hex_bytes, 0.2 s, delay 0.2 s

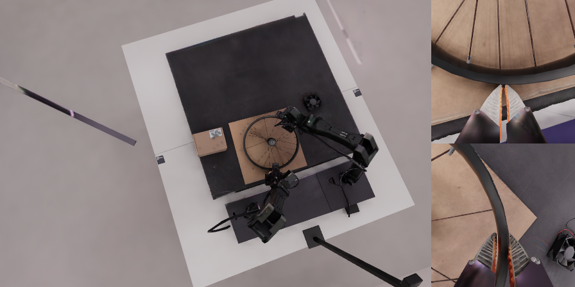R 385 1197 362, -14 92 38, 51 -26 82, 14. L 313 1280 69, 0 89 45, 100 -1 2, 5. Camera 1303, 0 98 19, 100 0 0

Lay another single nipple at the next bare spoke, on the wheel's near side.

800800800800800800E5580E7FF7FA7F48127F8FFF
